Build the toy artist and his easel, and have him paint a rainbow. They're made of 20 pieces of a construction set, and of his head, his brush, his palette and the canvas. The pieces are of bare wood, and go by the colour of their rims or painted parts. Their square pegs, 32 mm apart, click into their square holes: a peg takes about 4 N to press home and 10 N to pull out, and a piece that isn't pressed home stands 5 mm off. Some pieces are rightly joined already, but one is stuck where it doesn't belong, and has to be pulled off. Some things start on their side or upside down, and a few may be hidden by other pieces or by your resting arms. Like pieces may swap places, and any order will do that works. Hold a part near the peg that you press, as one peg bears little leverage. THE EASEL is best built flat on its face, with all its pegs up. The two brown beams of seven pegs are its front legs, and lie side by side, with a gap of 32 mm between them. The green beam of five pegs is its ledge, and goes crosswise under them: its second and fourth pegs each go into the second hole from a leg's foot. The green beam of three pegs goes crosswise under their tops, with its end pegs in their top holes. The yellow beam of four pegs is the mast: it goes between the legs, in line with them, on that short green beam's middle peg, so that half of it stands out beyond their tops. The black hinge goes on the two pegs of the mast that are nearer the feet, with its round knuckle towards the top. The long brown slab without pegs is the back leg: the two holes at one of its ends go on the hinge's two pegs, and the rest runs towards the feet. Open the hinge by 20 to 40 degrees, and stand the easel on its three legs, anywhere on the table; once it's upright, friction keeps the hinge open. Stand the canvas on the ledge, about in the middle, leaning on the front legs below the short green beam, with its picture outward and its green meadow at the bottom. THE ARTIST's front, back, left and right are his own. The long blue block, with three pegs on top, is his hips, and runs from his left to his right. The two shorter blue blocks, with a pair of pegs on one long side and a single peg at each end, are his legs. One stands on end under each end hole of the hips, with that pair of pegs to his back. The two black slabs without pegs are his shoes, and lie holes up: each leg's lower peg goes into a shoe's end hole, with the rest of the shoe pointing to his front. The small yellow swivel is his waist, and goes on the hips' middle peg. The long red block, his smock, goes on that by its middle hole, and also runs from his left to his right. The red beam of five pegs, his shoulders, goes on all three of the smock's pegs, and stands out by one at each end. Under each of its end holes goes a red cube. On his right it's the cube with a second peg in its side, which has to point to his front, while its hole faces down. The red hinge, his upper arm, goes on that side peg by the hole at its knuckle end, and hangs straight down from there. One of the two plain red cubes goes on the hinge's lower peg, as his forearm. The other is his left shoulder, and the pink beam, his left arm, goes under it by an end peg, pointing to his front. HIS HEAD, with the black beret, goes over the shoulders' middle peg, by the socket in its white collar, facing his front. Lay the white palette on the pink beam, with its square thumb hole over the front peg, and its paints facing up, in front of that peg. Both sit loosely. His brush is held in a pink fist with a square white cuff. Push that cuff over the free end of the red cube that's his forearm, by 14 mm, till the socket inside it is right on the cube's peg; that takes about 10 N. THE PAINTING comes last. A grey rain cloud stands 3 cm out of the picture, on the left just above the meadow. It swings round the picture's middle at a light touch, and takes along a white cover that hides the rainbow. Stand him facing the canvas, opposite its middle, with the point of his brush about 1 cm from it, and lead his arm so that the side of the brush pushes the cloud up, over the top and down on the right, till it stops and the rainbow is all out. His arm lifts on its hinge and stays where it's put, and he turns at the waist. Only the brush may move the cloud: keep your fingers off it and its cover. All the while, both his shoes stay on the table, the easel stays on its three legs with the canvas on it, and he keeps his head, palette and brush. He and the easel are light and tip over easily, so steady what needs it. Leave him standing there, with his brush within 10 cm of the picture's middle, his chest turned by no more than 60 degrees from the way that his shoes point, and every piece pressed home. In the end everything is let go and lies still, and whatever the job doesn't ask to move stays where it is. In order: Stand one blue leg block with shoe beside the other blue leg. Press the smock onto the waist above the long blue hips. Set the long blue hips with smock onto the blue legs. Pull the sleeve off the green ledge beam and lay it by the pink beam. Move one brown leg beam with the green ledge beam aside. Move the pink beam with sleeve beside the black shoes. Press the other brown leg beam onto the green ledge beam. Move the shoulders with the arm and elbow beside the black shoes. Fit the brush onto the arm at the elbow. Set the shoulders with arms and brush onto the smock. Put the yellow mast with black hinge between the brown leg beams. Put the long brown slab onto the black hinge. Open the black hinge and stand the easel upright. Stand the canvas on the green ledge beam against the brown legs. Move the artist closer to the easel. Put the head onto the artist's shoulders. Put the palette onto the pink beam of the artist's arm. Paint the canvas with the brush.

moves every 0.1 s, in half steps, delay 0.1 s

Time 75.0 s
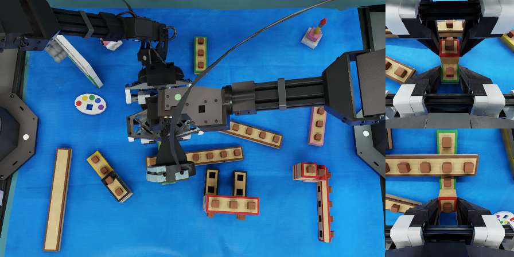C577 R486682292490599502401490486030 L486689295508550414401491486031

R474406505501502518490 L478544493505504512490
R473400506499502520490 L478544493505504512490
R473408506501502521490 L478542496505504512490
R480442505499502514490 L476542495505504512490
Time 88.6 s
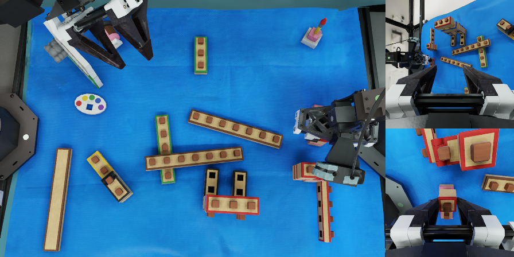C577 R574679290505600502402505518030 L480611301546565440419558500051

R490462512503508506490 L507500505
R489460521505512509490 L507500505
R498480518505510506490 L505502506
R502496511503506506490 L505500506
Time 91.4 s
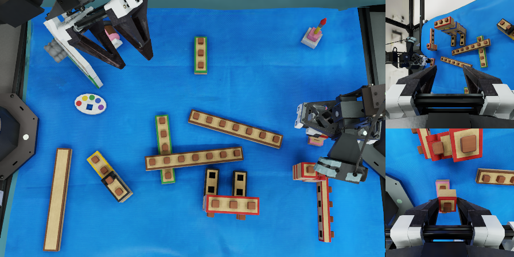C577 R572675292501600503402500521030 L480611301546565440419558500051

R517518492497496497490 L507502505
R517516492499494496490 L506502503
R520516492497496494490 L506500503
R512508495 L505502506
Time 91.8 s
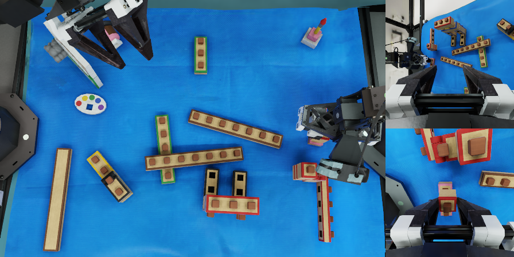C577 R574677291501600502402501520030 L480611301546565440419558500051

R503502497500498497490 L507502505
L506500503
L507502505
L505500506
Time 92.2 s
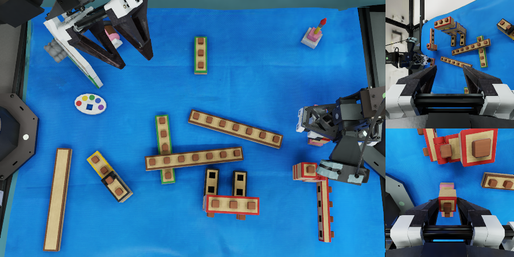C577 R574678291503600502402502519030 L480611301546565440419558500051

L507502505
L505502506
L506500503
L507502505
L506500503
L505500506
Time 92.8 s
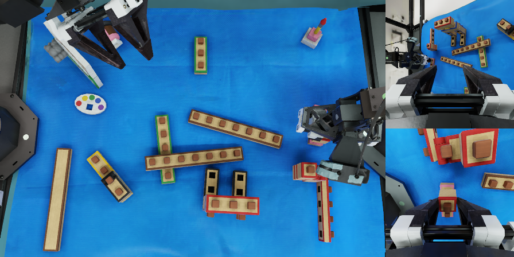C577 R574678291503600502402502519030 L480611301546565440419558500051

L505502506
L505502506
L506500503
L507502505
L505502506
L506502503
R504506499 L506500503
R504510499500500494490 L504500504
R511516500500500494490 L505502506
R514518501500500494490 L506502503
R514516501 L506502503
R514516501 L505500506
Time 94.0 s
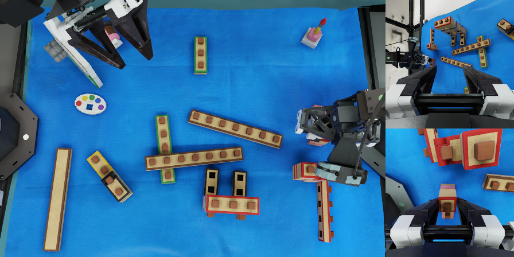C577 R574679290504600502402504519030 L480611301546565440419558500051

R513516499 L505500506
R507510499 L505500506
R503502500 L506500503
L507500505
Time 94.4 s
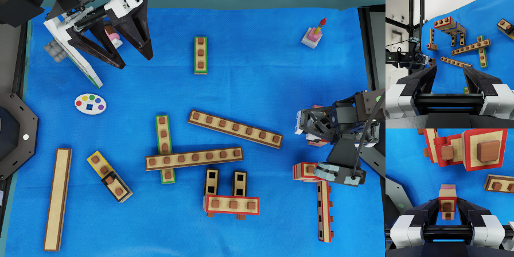C577 R575680290505600502402504518030 L480611301546565440419558500051

L505502506
L504502504
L504502504
L505504506
L504502504
L504502504
L504504504
L506502503
L506502503
L505502506
L506502503
L506502503
L504504504
R507504499500498503490 L504502504
R511508500501496507490 L504502504
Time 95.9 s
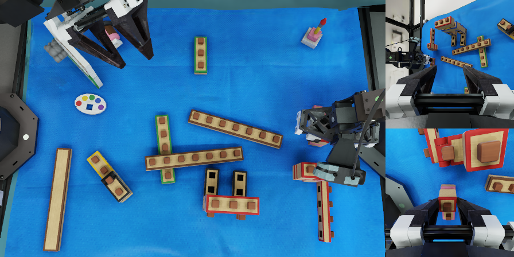C577 R575680290506600502402505519030 L481611301547565440419558499051

R518514502501496501490 L506504503
R523518501502496496490 L506504503
R523518501502498493490 L506502503
R524520500500498492490 L504504504
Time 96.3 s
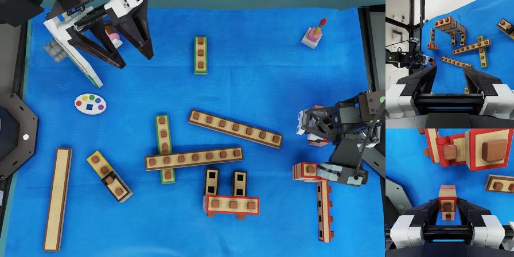C577 R575681291503600502402502518030 L481611301547565440419558499051

R523518498500498492490 L506504503
R518516499500498494490 L504502504
R506504500500498500490 L504504504
R493494501501498504490 L504504504
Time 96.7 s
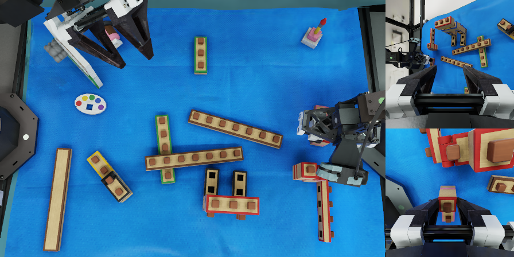C577 R576682291504600502402503518030 L481611301547565440419558499051

R494496500501498501490 L506504503
R493496498500500500490 L506502503
R496498498500500500518 L506502503
R499498499500500500518 L504504504
R500500500500500500515 L504502502
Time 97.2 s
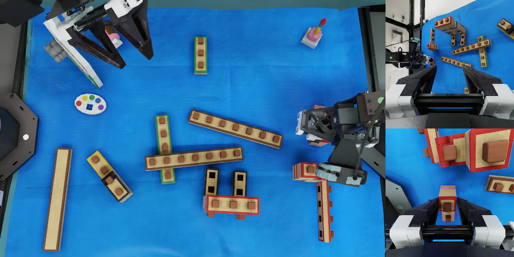C577 R575682291503600502402503518039 L481611301547565440419558499051

L506502503
L506504503
L504502504
L506504503
L506502503
L504502504
L504502504
L504504504
L506504503
L504504504
L506502503
L506502503
L506502503
L504502504
L504504504
L506502503
L506504503
L504504504
R504500502 L504504504
R506502503 L506504503
R503488503 L504504504
R498472504501500501500 L504504504
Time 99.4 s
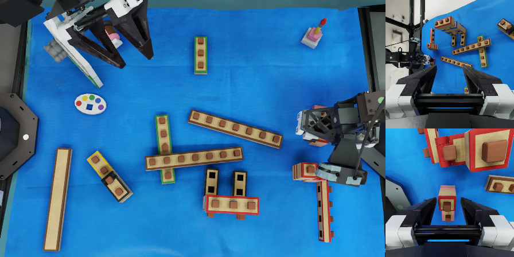C577 R575681290503600502402503518047 L481611301547565440419558499051

R491452502501504501493 L504504504
R486440499501506501493 L506504503
R468448497501518499495 L506502503
R451462497502528496500 L506502503
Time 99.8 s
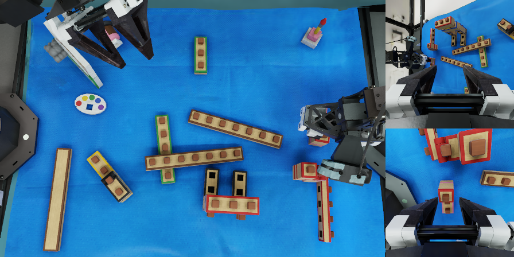C577 R574674291503600503403502522041 L481611301547565440419558499051

R435472495503534494500 L506502503
R429474494503536494500 L506502503
R428476493504538496500 L503504503
R425476493504538499500 L504504504
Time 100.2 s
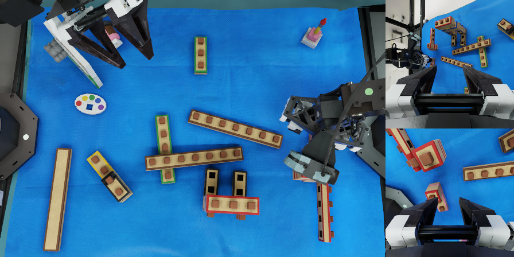C577 R563669290507600503411505545040 L481611301547565440419558499051

R425480493506538497500 L503504503
R427482491504538496500 L503504503
R430484492506538497500 L503502503
R428486490504538499500 L503504503
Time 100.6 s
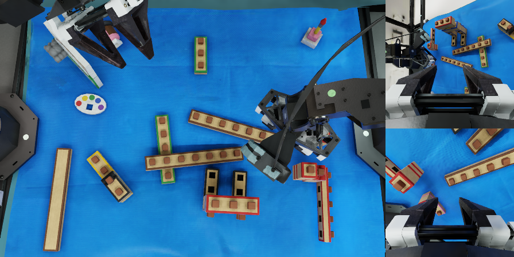C577 R550667289511599504426506567040 L481611301547565440419558499051

R428488490506536500500 L503502503
R428490490506538497500 L503504503
R431492490507538499500 L503504503
R431494490507538499500 L503504503
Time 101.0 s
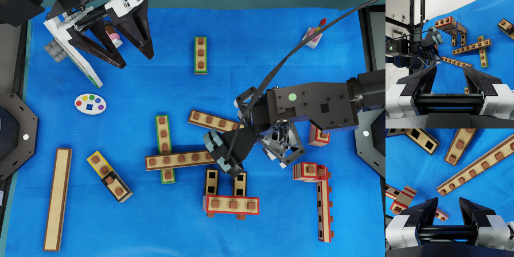C577 R538666287515599504446505584040 L481611301547565440419558499051

R433496489507538502500 L503504503
R434496490507536502500 L503504503
R435498489508536500500 L504504504
R440500488508534500500 L504504504
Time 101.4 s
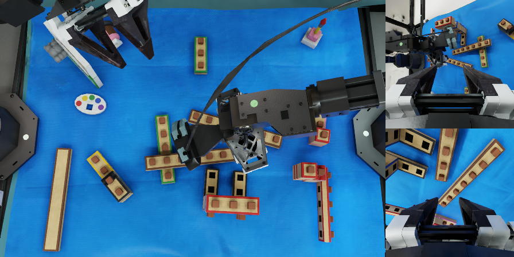C577 R526668286518598504469501595040 L481611301547565440419558499051

R458496490506522503500 L503504503
R476502489503512503500 L503504503
R483510488501506504500 L503504503
R485512487501506504500 L503504503
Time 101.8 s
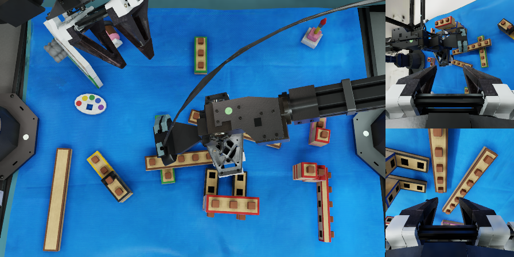C577 R520671284521598505484499599040 L481611301547565440419558499051

R488508487500504506500 L503504503
R489504488 L503502503
R492500491 L501504501
R495502491500500503500
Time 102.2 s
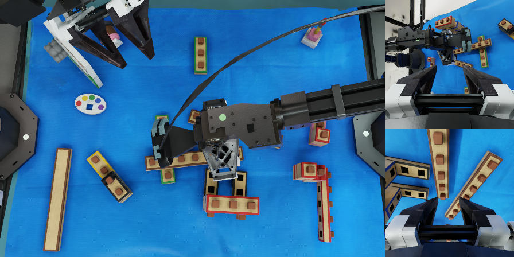C577 R519675283521598504487498599040 L481611301547565440419558499051

R499504490
R500504489
R499496493
R502494493
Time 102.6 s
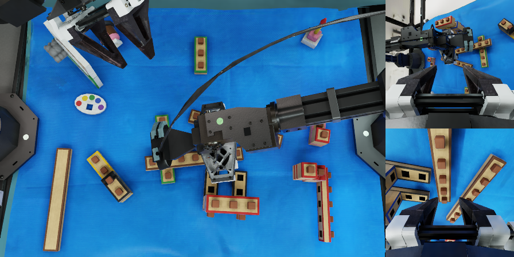C577 R518677282520598504487498599040 L481611301547564440419558499051

R503492497
R503492497
R503490497
R503490497
R503490497
R503490497
R503490497
R503490497
R500490497
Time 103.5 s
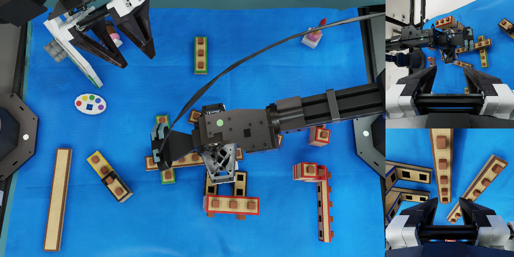C577 R518678282521598504487498599040 L481611301547564440419558499051

R500490500
R499488501
R497488500
R499502496498498507500
R500516492497498508500
R502522490497498508500
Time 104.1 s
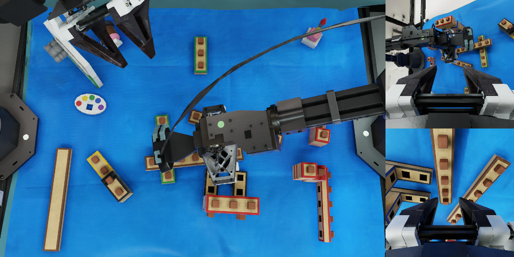C577 R519679281520598504487499599040 L481611301547564440419558498051

R503522492495498507500
R500512494497498506500
R500510497
R501510499
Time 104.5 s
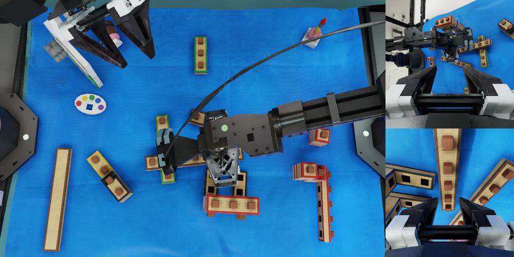C577 R519684280517599502486500599040 L481612301547564440419558498051

R503514500
R501512499
R501514499
R504516502
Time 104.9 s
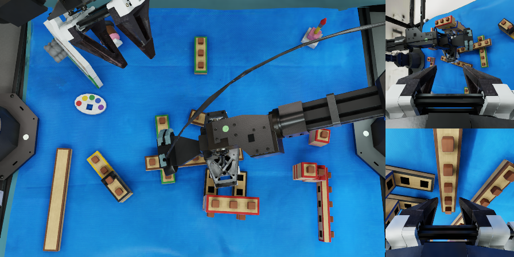C577 R519685280516599502486500599040 L481612301547564440419558498051

R506516500
R503512500
R501510499500500497500
R501506501500500497460
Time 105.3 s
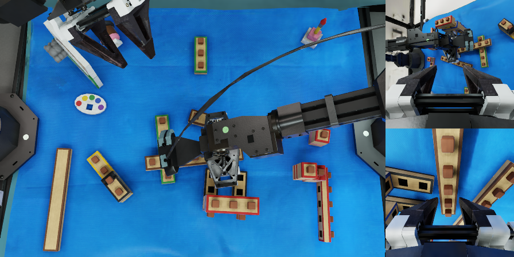C577 R520687280516599502486500599040 L481612301547564440419558498051

R501504499500500497460
R499502499499500499470
R499502499499500499470
R497502500500500500470
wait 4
R494470500
R492438497500500506490
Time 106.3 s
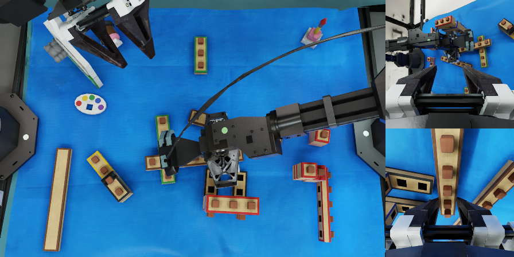C577 R520687280517598502486500599031 L481612301547564440419558498051

R492414497498500507490
R492398497500500508490
R490414512500516508490
R483432526501532510490
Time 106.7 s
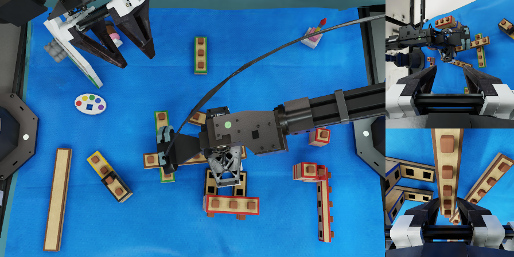C577 R520677280518598502488500599031 L481612301547564440419558498051

R480466535501544510490
R478490544501546507490
R479498542500546508490
R481500539501546507490
